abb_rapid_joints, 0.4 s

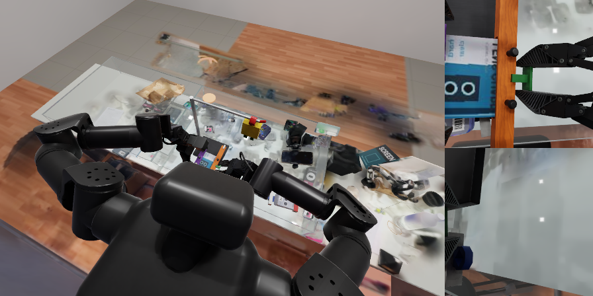R joints -61 -32 83 -116 137 -52 -9, 362 102 53, 14 64 -76, -99 5 -14, 30. L joints -50 75 -65 -137 17 49 -45, 361 196 91, 16 -34 -93, -99 0 -17, 97. Camera 22 -66 894, 46 21 -86, 41 -91 0
T_ROB_R: MoveAbsJ [-60.8,-31.9,82.8,-116.2,137.0,-51.8,-8.5], vmax, fine, tool0;
T_ROB_R: g_MoveTo 29.9;
T_ROB_L: MoveAbsJ [-49.8,74.7,-65.0,-136.8,16.8,49.1,-45.3], vmax, fine, tool0;
T_ROB_L: g_MoveTo 97.3;

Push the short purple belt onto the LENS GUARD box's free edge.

T_ROB_R: MoveAbsJ [-60.9,-31.9,82.9,-116.1,137.0,-51.9,-8.5], vmax, fine, tool0;
T_ROB_R: g_MoveTo 0.0;
T_ROB_L: MoveAbsJ [-49.8,74.9,-65.0,-136.8,16.8,49.0,-45.3], vmax, fine, tool0;
T_ROB_L: g_MoveTo 97.4;
